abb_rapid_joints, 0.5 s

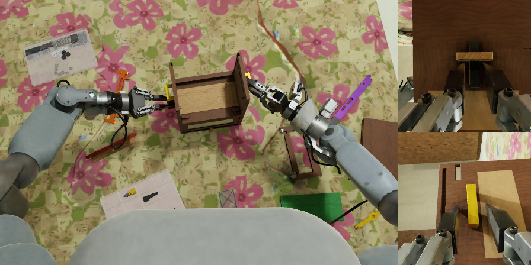R joints -47 51 -23 55 112 -28 -53, 498 -139 219, 60 80 1, 0 1 -100, 31. L joints 31 -58 27 -41 148 29 -60, 472 88 139, 12 -91 -39, 99 14 -1, 19. Camera 97 6 1200, 26 0 -97, -2 -100 0
T_ROB_R: MoveAbsJ [-46.7,51.4,-22.9,54.8,111.6,-27.5,-52.9], vmax, fine, tool0;
T_ROB_R: g_MoveTo 30.6;
T_ROB_L: MoveAbsJ [31.4,-58.3,27.1,-41.5,147.5,29.5,-60.1], vmax, fine, tool0;
T_ROB_L: g_MoveTo 18.6;

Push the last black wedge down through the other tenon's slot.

T_ROB_R: MoveAbsJ [-47.1,50.5,-22.9,54.8,111.5,-27.7,-54.0], vmax, fine, tool0;
T_ROB_R: g_MoveTo 31.8;
T_ROB_L: MoveAbsJ [33.0,-52.1,27.1,-48.4,146.7,26.7,-59.0], vmax, fine, tool0;
T_ROB_L: g_MoveTo 13.8;
